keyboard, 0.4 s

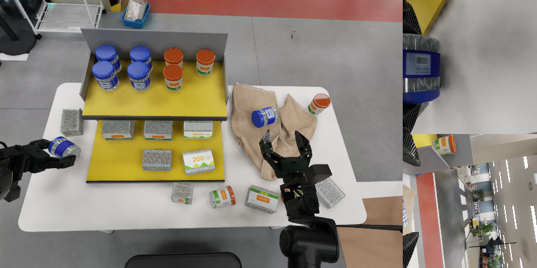R 291 656 361, -7 1 100, 98 16 7, 95. L -431 835 337, 32 77 55, -87 1 49, 85. Camera 866, 5 89 44, 100 -6 0

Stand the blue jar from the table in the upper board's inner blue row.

R> a25 r5 s3 k3 q8 j1 L> d23 r40 s1 i4 e5 l2 x41
